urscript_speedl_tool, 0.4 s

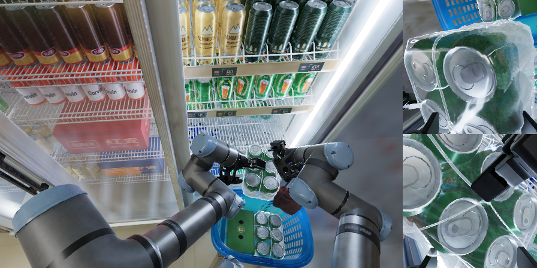R 300 746 428, -22 86 45, -47 -50 73, 88. L 216 762 399, 69 71 11, -69 62 36, 88. Camera 890, 0 80 60, 100 0 0

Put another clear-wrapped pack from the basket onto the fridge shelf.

speedl(in_tool([-0.030, 0.027, 0.013, -0.06, -0.08, -0.04]), a=5) # right
rq_move(0) # right
speedl(in_tool([-0.046, 0.010, 0.012, -0.01, -0.10, -0.19]), a=5) # left
rq_move(0) # left
